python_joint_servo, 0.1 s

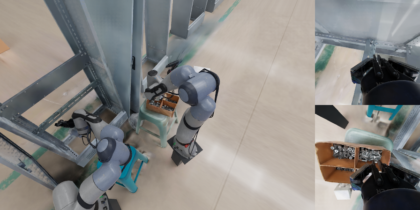R joints 30 -10 -32 -153 -10 147 54, 420 -386 114, 3 0 -100, 73 68 3, 19. L joints 91 -72 -108 -124 37 151 -46, 627 368 156, 54 83 -14, -4 19 98, 13. Camera -227 20 1208, 44 -31 -84, -58 -82 0
right.servo_j([0.525, -0.168, -0.555, -2.678, -0.168, 2.572, 0.944])
right.gripper.move(0.019)
left.servo_j([1.589, -1.250, -1.879, -2.171, 0.639, 2.633, -0.806])
left.gripper.move(0.013)

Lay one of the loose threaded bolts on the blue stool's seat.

right.servo_j([0.543, -0.119, -0.568, -2.686, -0.100, 2.619, 0.918])
left.servo_j([1.693, -1.312, -1.903, -2.107, 0.635, 2.644, -0.818])
left.gripper.move(0.000)
